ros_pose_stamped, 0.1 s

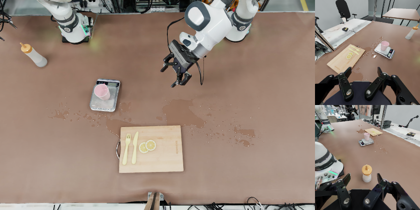R 174 -769 224, 36 62 -70, 87 -49 2, 85. L 463 62 258, 38 -63 -68, -86 -51 -1, 85. Camera 864 34 1036, -33 -2 -94, 0 100 -2
right_pose: {position: {x: 0.1738, y: -0.7691, z: 0.2236}, orientation: {x: -0.793, y: -0.470, z: -0.339, w: 0.188}}
right_gripper: {position: 0.0849}
left_pose: {position: {x: 0.4629, y: 0.0624, z: 0.2582}, orientation: {x: 0.796, y: -0.456, z: 0.347, w: 0.195}}
left_gripper: {position: 0.0852}

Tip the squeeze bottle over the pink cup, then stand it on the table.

right_pose: {position: {x: 0.1736, y: -0.7700, z: 0.2216}, orientation: {x: -0.797, y: -0.467, z: -0.331, w: 0.193}}
left_pose: {position: {x: 0.4646, y: 0.0596, z: 0.2565}, orientation: {x: 0.797, y: -0.455, z: 0.347, w: 0.196}}
